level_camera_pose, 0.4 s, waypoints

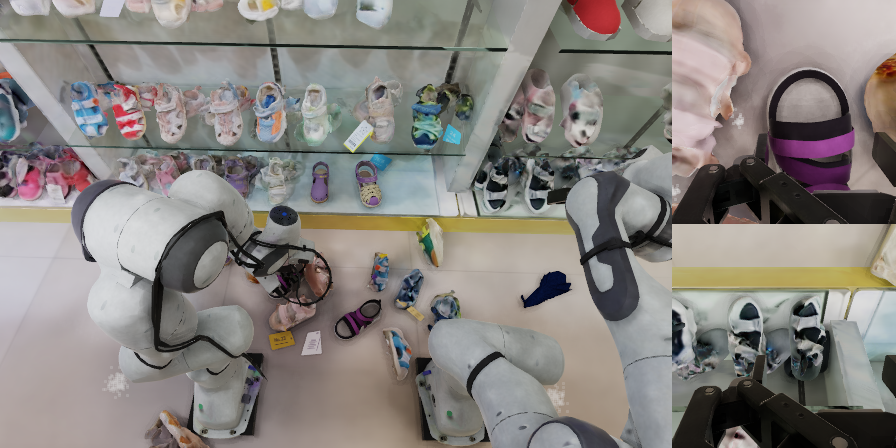R 547 693 510, 2 88 48, -100 0 3, 88. L -166 1066 476, -13 99 -6, -68 -4 74, 80. Camera 1108, 0 84 54, 100 0 0
R637673378502588548400500503088 L459767369487599494432496574080

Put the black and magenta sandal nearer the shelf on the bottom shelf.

R637673377501587548400500503088 L461772370492599492431500573081
